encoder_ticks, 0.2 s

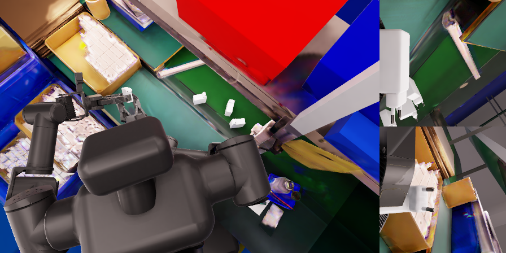R joints -9 -9 67 -80 -28 -30 -50, 437 66 117, 98 15 -11, 10 -93 -36, 44. L joints -24 32 -23 -87 49 62 -48, 435 63 117, 9 -93 -37, -53 -36 77, 63. Camera 2 -98 1056, 24 -7 -97, -26 -97 0
1941,1943,2806,1139,1731,1704,1478,44,1773,2408,1781,1061,2608,2751,1500,63

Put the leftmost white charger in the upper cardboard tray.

1952,1931,2813,1120,1741,1702,1465,45,1774,2409,1783,1059,2609,2751,1501,50
